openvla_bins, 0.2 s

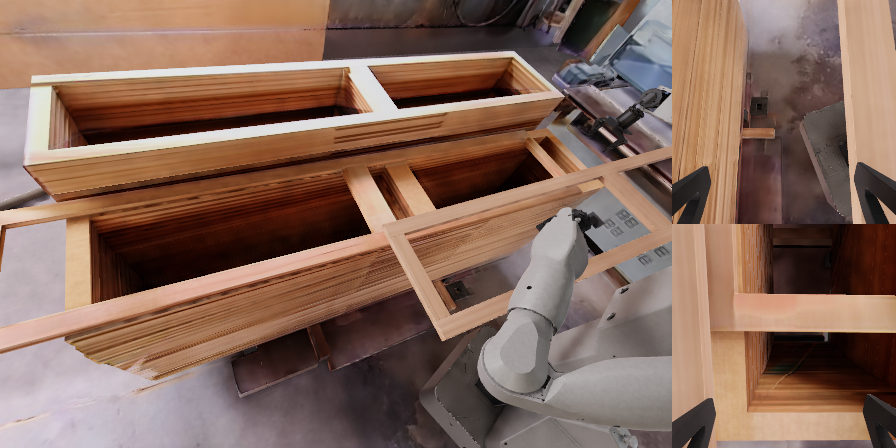R 1090 -342 1348, -40 58 71, -38 -81 45, 90. L 695 60 1010, 44 28 85, 37 81 -46, 89. Base. Camera 1775, 17 -55 -82

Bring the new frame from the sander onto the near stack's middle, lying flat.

128 128 128 128 128 128 255 128 128 128 128 128 128 254 123 122 128
